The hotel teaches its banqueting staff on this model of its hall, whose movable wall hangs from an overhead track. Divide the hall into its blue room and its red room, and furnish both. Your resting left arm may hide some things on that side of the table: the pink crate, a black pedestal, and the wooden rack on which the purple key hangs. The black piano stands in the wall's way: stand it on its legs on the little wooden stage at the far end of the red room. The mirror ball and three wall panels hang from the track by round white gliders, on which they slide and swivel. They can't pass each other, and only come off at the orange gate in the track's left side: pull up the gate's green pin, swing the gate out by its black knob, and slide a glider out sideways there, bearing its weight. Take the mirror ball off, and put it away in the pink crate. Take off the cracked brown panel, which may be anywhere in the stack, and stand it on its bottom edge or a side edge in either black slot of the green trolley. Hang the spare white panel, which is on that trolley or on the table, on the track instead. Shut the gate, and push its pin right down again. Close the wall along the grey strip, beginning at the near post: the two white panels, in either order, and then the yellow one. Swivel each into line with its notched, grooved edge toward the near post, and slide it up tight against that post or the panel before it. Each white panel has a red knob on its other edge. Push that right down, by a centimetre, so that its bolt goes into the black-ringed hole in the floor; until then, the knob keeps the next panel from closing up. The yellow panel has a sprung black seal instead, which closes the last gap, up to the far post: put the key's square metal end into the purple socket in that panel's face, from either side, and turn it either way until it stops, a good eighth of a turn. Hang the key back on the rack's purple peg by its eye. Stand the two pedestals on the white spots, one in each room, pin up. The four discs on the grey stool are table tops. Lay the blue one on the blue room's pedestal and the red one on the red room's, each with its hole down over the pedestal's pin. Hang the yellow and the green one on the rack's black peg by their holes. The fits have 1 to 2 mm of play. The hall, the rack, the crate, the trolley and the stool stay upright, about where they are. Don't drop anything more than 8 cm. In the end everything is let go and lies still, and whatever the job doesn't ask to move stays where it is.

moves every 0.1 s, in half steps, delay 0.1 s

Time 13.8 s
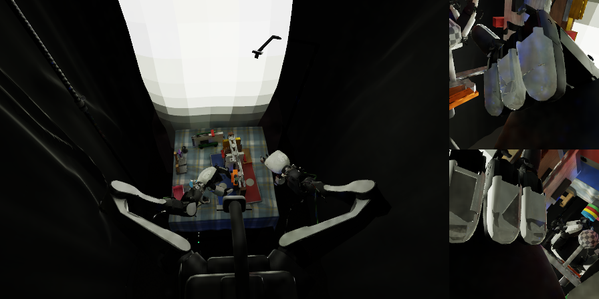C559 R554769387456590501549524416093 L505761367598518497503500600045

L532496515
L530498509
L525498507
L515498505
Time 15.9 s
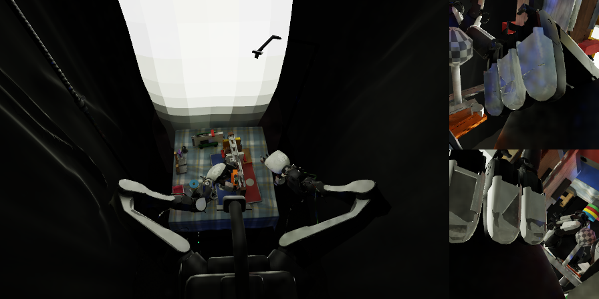C559 R554769387456590501549524416093 L514761370598517497503500600028

L497498525500482500490
L498498522500484500490
L501498517501488497490
L500498515502490499490
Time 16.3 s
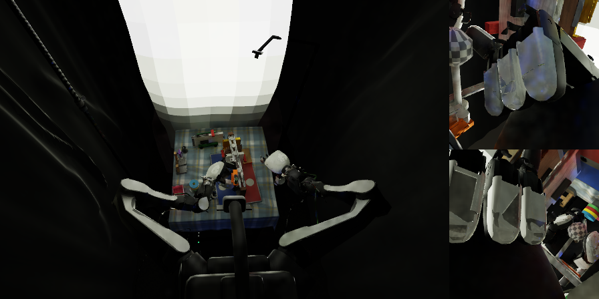C559 R554769387456590501549524416093 L513761374598517507493500600028

L499498513500492500490
L499498513500490500490
L500498515502490499490
L501498513502492499490
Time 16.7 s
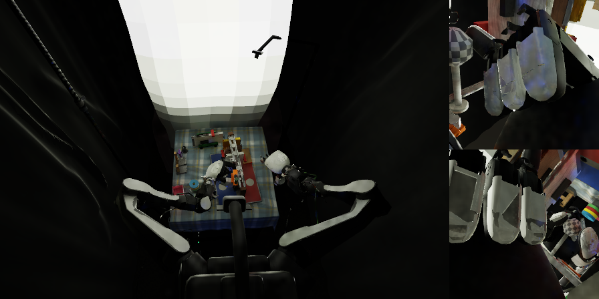C559 R554769387456590501549524416093 L513761377598517514486500599028

L503498507
L502498504
hold
hold
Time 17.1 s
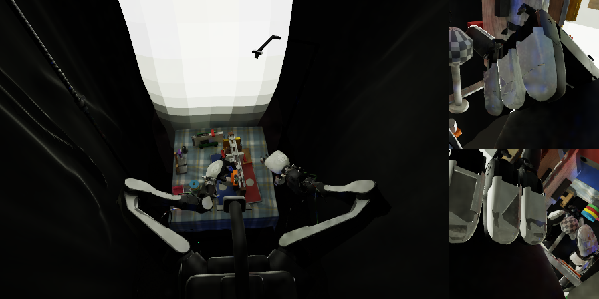C559 R554769387456590501549524416093 L513761378597517516483500599028

hold
L482500492496500500490
L463502485492500497490
L450502484491500499490
L444508486490500502490
L443510483488506514490
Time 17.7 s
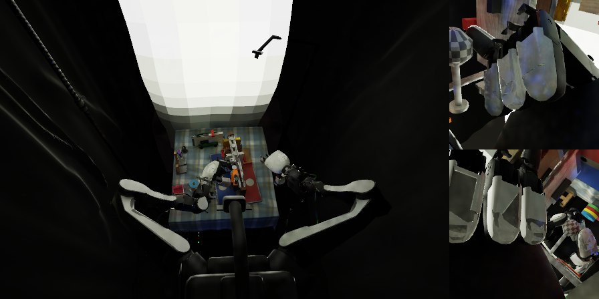C559 R554769387456590501549524416093 L508760377598515515484505599028

L438516481485512526490
L438506482485516530490
L441492488489520531490
L449470502496524526490
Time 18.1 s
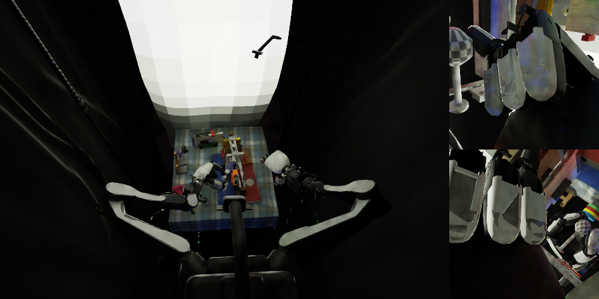C559 R554769387456590501549524416093 L498764372594533503492514599028

L452460509497526525490
L450456516500528522490
L452450520503528518490
L447458518504530516490
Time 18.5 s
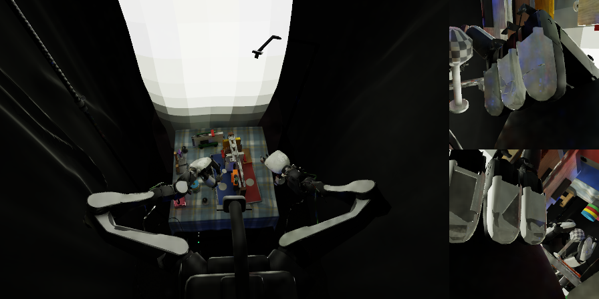C559 R554769387456590501549524416093 L491759371585549482511517598028

L450462515506532510490
L447478509508532510490
L446488505508530508490
L442504496509530507490
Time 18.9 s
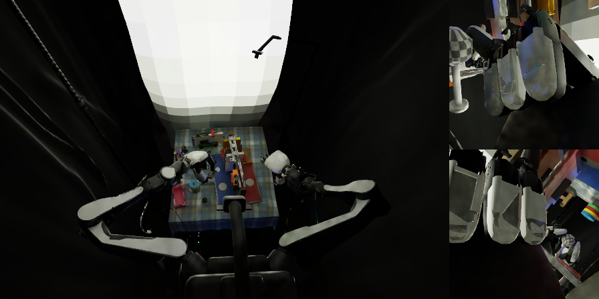C559 R554769387456590501549524416093 L482754372574557466532515594028

L439514493512530504490
L438522491517530499490
L432532487520530500490
L431536485520530500490
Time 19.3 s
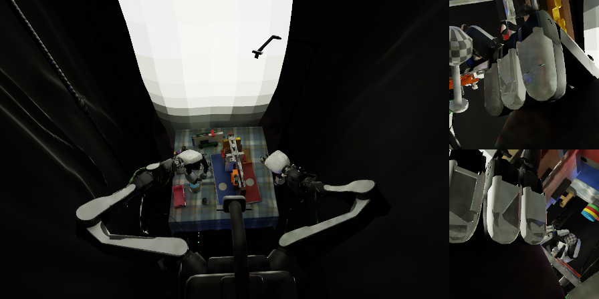C559 R554769387456590501549524416093 L472756371564564457552505585028

L436538481517532499490
L436540481517532499490
L438542482519532499490
L439544484516532498490
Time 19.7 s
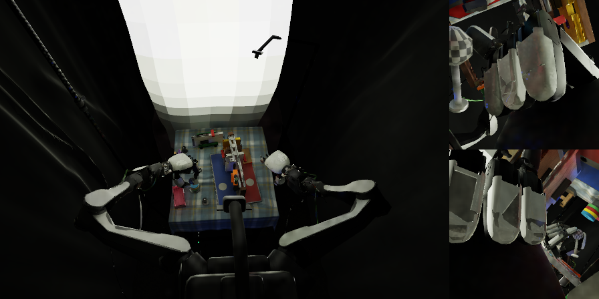C559 R554769387456590501549524416093 L460763369555570455569492572028

L443544487514530498490
L458534494510522498490
L468526496508518499490
L472524496508516499490
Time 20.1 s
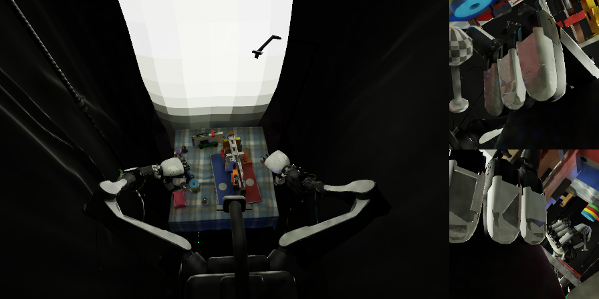C559 R554769387456590501549524416093 L450769367547574453581484556028

L473522498508516499490
L477520497506514500490
L482514499504510498490
L486512497504508498490
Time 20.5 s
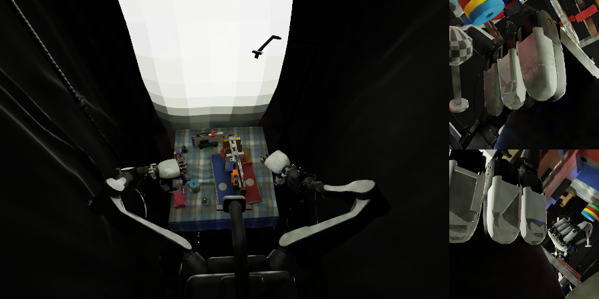C559 R554769387456590501549524416093 L446772367544576453586481548028

L486512497504508500490
L485510495504508500490
L486510497504508498490
L488508496502506499490
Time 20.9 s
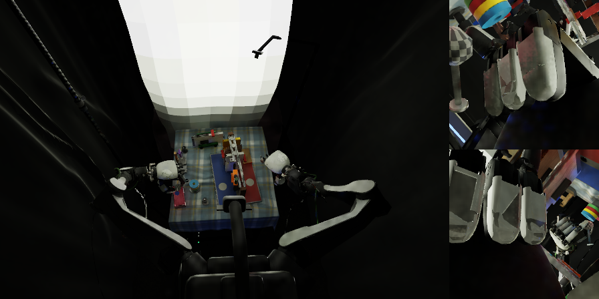C559 R554769387456590501549524416093 L444774367542578453588479543028

L495506498
hold
hold
hold
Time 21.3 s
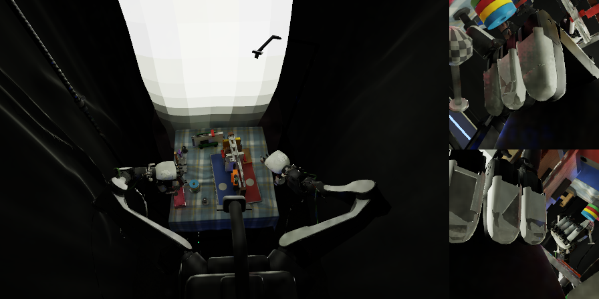C559 R554769387456590501549524416093 L443775366541578453588479541028

hold
L499508498
L501514497499502498490
L501518497497502497490
L504518498
L504520498498500496490
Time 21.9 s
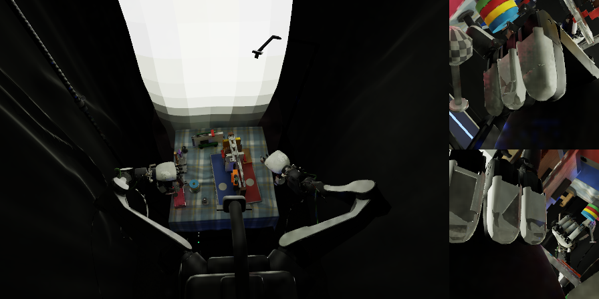C559 R554769387456590501549524416093 L443777366541577452589478541028

L503518497498502496490
L501516497
L503512497497500499518
L503512497498500501518
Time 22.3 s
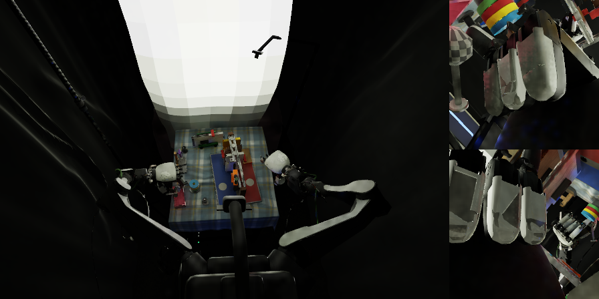C559 R554769387456590501549524416093 L443778366543576451588475540028

L503512497498500501514
L500514496497500503508
L500514494498502505506
L500514494498502505505
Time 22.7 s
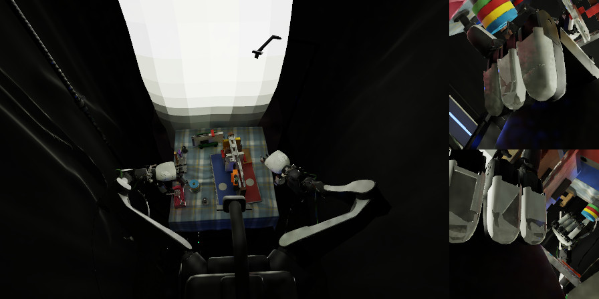C559 R554769387456590501549524416093 L444777367545575452588474541035

L498514494498500505505
L496512495497500503505
L497512497
L498512496
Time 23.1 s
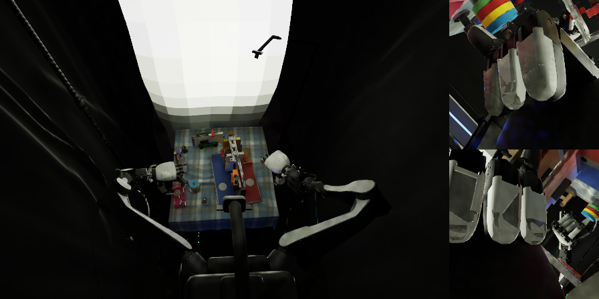C559 R554769387456590501549524416093 L444777367545575452588474540035

L500512494
L500512494
L498512494
L498510494
L500512494
L500512494
L498512494
L498510496
L498510494
L498512494
L498512494
L500490485497492503500
L504470474495484504500
L504470446495488504500
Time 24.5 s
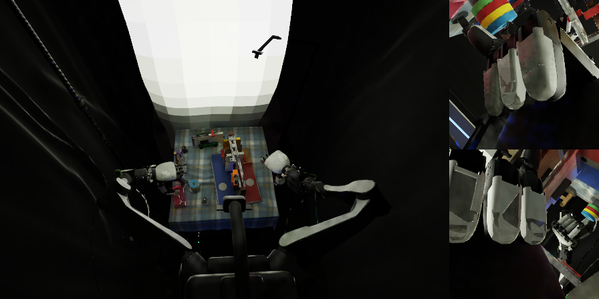C559 R554769387456590501549524416093 L444778366545576453586476544036

L508468425497494499500
L507470449498496494500
L509474449498498494500
L510478446502498495500
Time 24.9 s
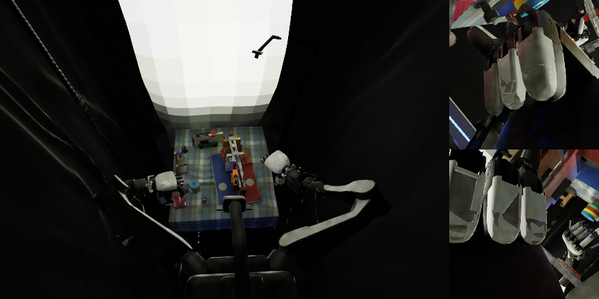C559 R554769387456590501549524416093 L444777354544576452586480548037

L509478449500498494500
L511490454497498493500
L509500466501496493500
L510498476501498493500
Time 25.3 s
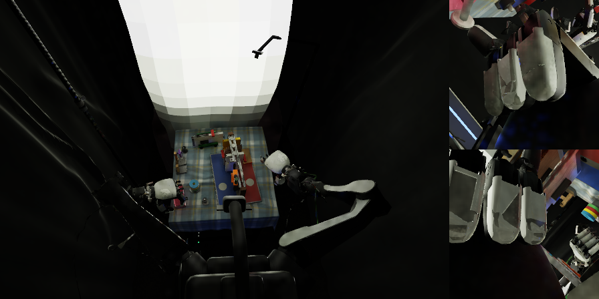C559 R554769387456590501549524416093 L445777345544576453586480548037

L509504490500498494500
L506510504
L505510511502496495500
L502500521503496497500
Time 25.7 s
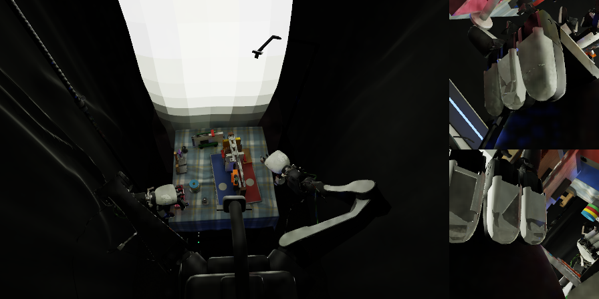C559 R554769387456590501549524416093 L445781340544575451586480547037

L503490527505498496500
L502484530506498493500
L501482532506496493500
L500484530504496494500
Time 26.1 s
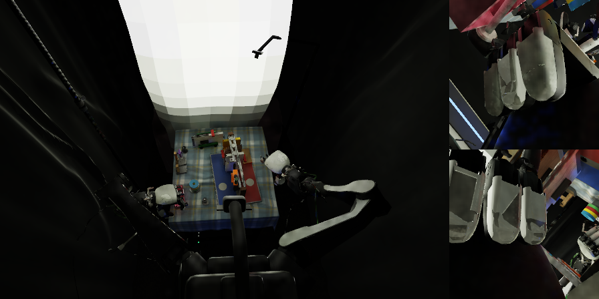C559 R554769387456590501549524416093 L444783341543576451586482547037

L500484530504496494500
L503484527506496493500
L504484524507496495500
L504484520507496495500
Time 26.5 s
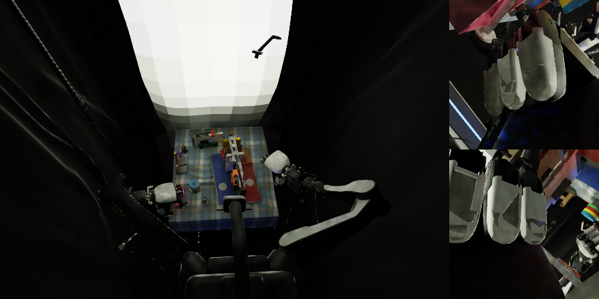C559 R554769387456590501549524416093 L444783343544575450586481547037

L504482520507496495500
L504482520505496496500
L503482518505496496500
L504486514505498496500
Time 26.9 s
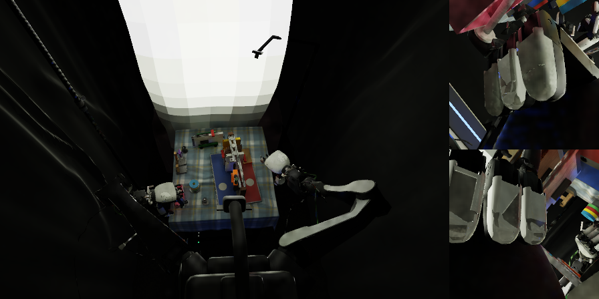C559 R554769387456590501549524416093 L444782344545575451586480548037

L501490508
L501496502
hold
hold
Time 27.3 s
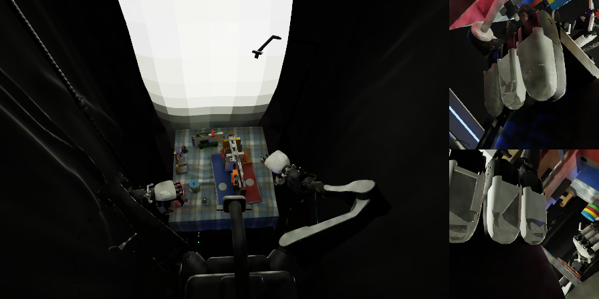C559 R554769387456590501549524416093 L444781345546575453585479548037

L502486495
L506472489
L511464489498502501500
L515466494497504503500
L521488504494512516500
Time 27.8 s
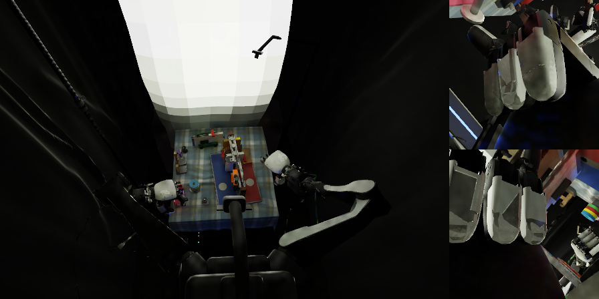C559 R554769387456590501549524416093 L445777344545575452585479548037

L525506513493518525500
L520508522501510517500
L520506526503506512500
L515510515496510512500
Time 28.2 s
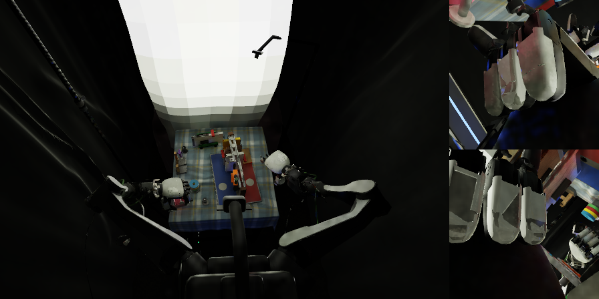C559 R554769387456590501549524416093 L449777345531578445591492540037

L517512519499508513500
L514506518500504506500
L506504515
L501504513
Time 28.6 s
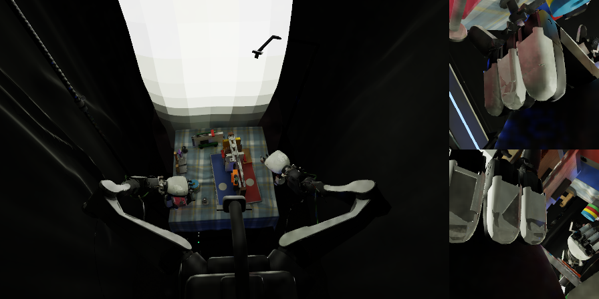C559 R554769387456590501549524416093 L450779348522579442593500536037

L498504516
L498504516
L499504513
L500504506
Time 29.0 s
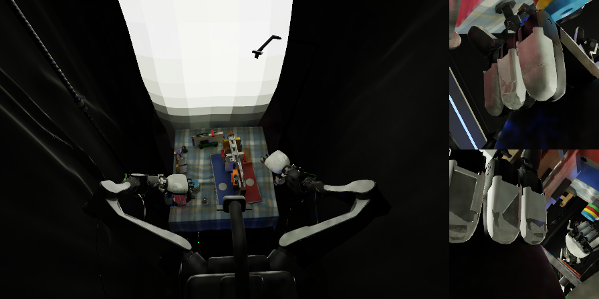C559 R554769387456590501549524416093 L450779351522579443593500536037

hold
hold
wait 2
L498504496
L498506494498498501500
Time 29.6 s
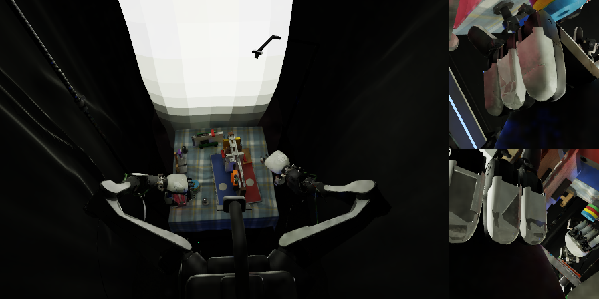C559 R554769387456590501549524416093 L450779351522579442594499535037

L498506496498498501468
L498506496501500502468
L499504498501500502478
L498500496500500500493
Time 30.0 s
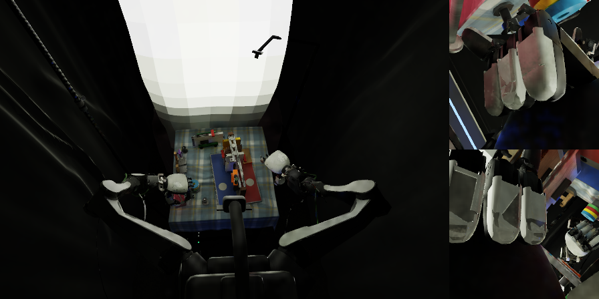C559 R554769387456590501549524416093 L450780351523579443593499536018

L497500499500500500493
L497502499499500503493
L494494507
L493488514503500501490
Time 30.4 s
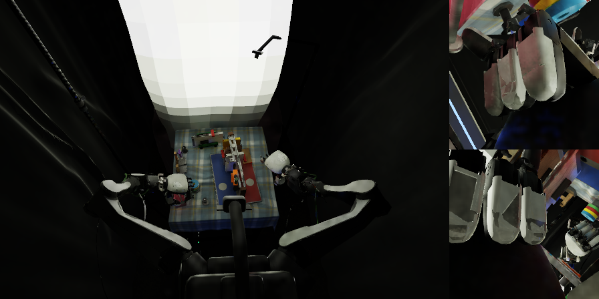C559 R554769387456590501549524416093 L450780351522579442593500536017

L492494518
L492502518
L495504513
L500502506499500498518
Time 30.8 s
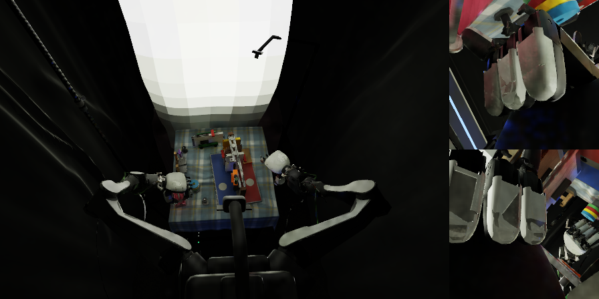C559 R554769387456590501549524416093 L448780353521580443593501536017

L501500502497500499518
L503500501499500498512
L503500503499500498508
L503500501499500498506
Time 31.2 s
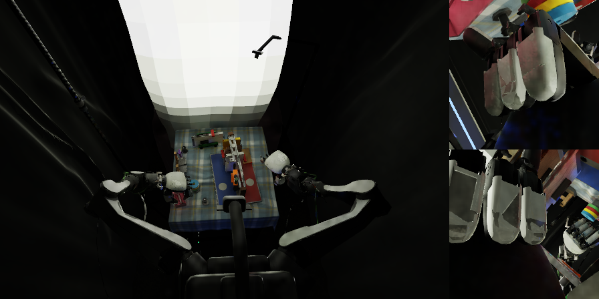C559 R554769387456590501549524416093 L448780353522579443593500536024

L501500502500500500505
L500500500500500500505
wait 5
R518508523496508500500 L507478501500498500500
R537516543491516499500 L514454503500496500500
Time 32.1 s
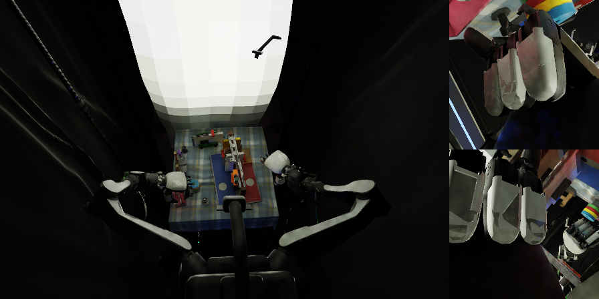C559 R554770387456590500549524416093 L448780354522579442593500536025

R537514541492514497500 L513456505
R538516545494514496493 L525468513502486504500
R541520550490518498493 L538480519499478507500
R545524555488520498495 L552478520500476506500
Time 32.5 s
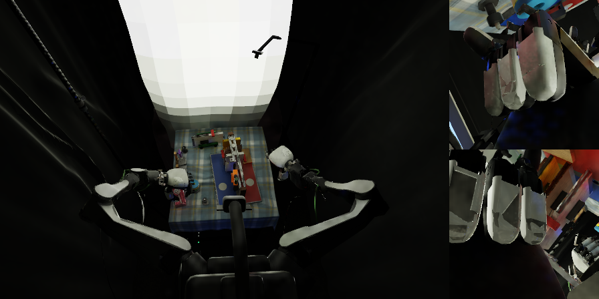C559 R561773395458591499541518410091 L451774355523579443591504542025

R531514539495512498500 L537482511501486502500
R531514539495514498495 L536484509501486502496
R540518548490518498495 L541486515498480505500
R544524553488520498500 L551482518499476507500
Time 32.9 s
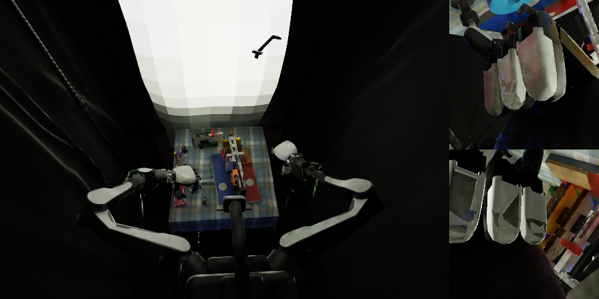C559 R568776403459591499531513406086 L459772358528579445584507553025

R547520554490520498495 L565480521500472506500
R542520549490518498500 L575482523500466506500
R524514531493510499500 L554486514502478504500
R509506516 L557490513502478504495
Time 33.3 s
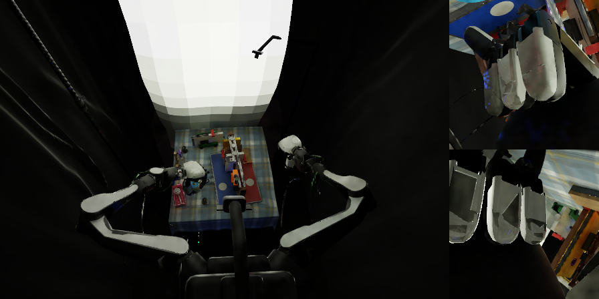C559 R577779412460592498519506402081 L469769362534580451571512569025

R500502504 L565494516500470506495
R498500501 L577498518503464503493
L581502512504466500495
L577514503506466500494
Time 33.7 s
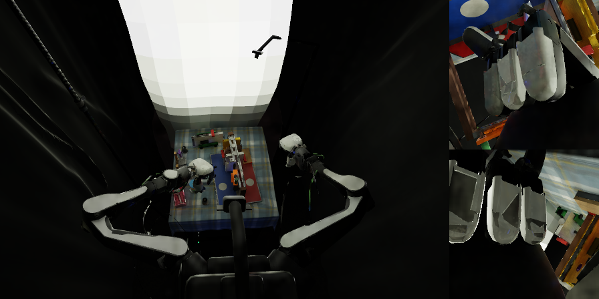C559 R578780414460592498518505402081 L479769366541582460553515584020

L571522499508466499500
L569526493509466496494
L560528488507470495500
L547522487503482497500
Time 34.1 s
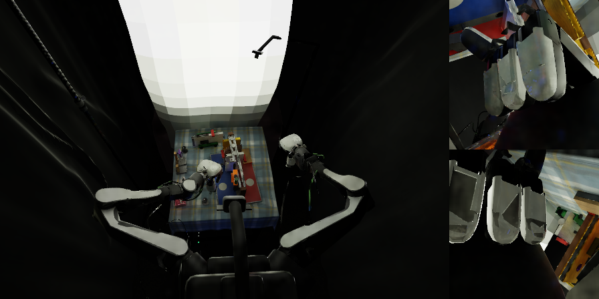C559 R578780414460592497518505402081 L490772369550583478529507595014

L538520488503486497500
L534516492505486496500
L527516493503486497500
L527516491501488497500
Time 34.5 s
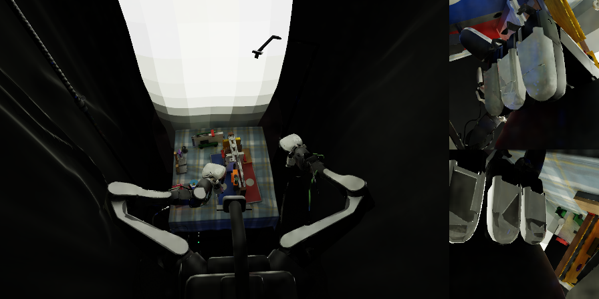C559 R578780413460592497518505402081 L496775369554583488518503598013

L523512493501490497500
L520512496503492497500
L518512497503490497500
L516512498502490499500
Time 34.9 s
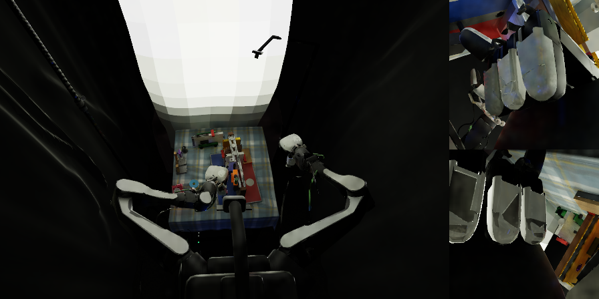C559 R577780414460592497518505402081 L500777368557582494510500600013

L514510496502492499500
L507506497
L503504497
hold
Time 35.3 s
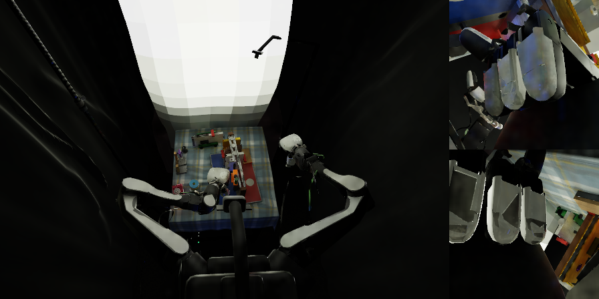C559 R577780414460592497518505402081 L502778368557582497506500600013

hold
R506498474503510503500 L509518511499498503500
R515496448508518508500 L520534522500496504500
R515496422506524510500 L530530520500502500500
R515496418507526506500 L532520510498508494500
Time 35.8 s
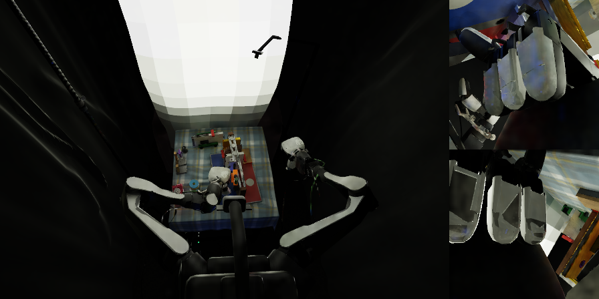C559 R579780408457590504510509401081 L503781371556583498504499600013

R506494432507522506500 L526510504498508494500
R504494431507522506500 L522504506498508490500
R503494425507526506500 L528502505500508485500
R503496436504522505500 L521504504499508487500
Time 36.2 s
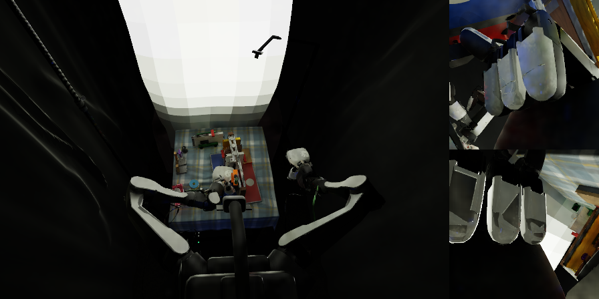C559 R581779395455588515493514401081 L509783372561579495509499600013

R499494442503520503504 L518506501497500488500
R500494448505520502500 L518504501497494488500
R501494452505518502500 L518502501497494488500
R499498457503514501500 L518502501498494490500
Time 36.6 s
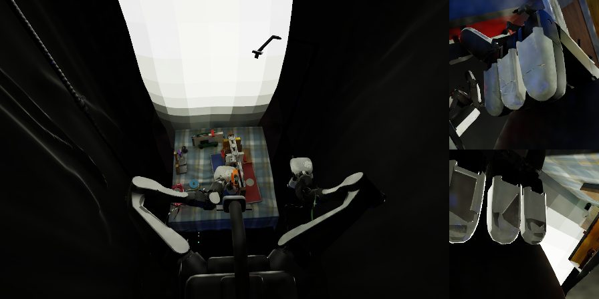C559 R581778385455586525478516404081 L513783373568573494509500600013

R501498471502510499500 L512502502500496494500
R502498478502508499500 L509502501500494496500
R502498480502508499500 L509500501501494497500
R502502478500506500500 L509500501499494498500
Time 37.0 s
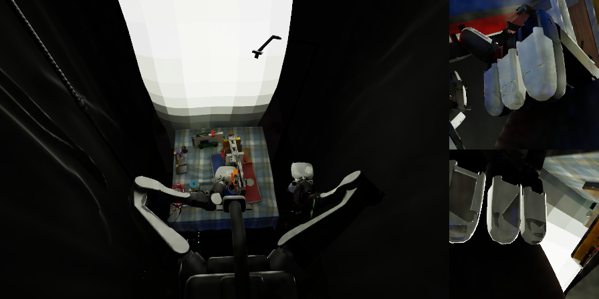C559 R581777379457585530471518406081 L515783374572569498504499600013

R500502480500506500500 L511500500498494496500
R501502482500506500500 L513500499498494496500
R499500483501506502500 L514502496499496498500
R499502483501506502500 L516502496499498498500
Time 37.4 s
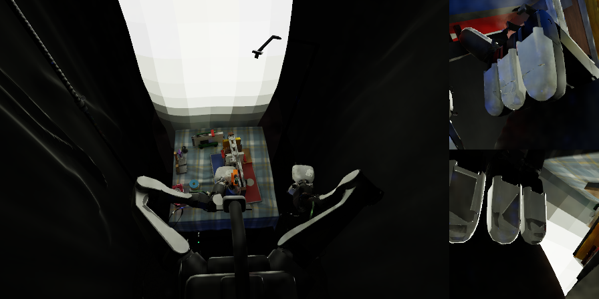C559 R581777377458585532468519407081 L515783374573568502499499600013

R500502489 L515502494
R500502494 L514504492
R501502497 L511504491
L511504491
